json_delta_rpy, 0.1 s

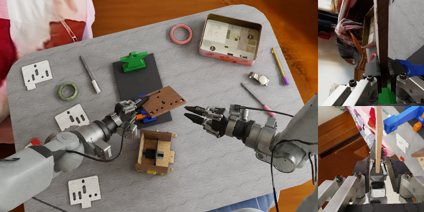R 409 -106 225, 62 75 -24, -49 12 -87, 25. L 489 -2 190, 44 -82 -36, -49 11 -86, 8. Camera 106 63 1254, 31 -9 -95, -26 -97 0

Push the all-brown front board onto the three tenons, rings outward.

{"right": {"grip": 0.24}, "left": {"position": {"x": 0.0, "y": 0.1, "z": 0.4}, "grip": 0.00}}
